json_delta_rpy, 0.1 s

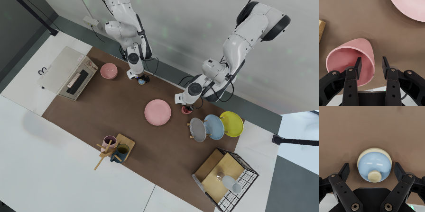R 241 -126 9, -2 2 -100, 15 -99 -2, 88. L 307 305 88, 1 6 -100, -33 -94 -6, 42. Camera 570 216 967, -19 -10 -98, -46 89 0

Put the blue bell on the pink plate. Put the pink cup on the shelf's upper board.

{"right": {"rotation": {"roll": 0.2, "pitch": -0.2, "yaw": 0.0}, "grip": 0.94}, "left": {"position": {"x": 0.0, "y": 0.0, "z": 0.9}}}
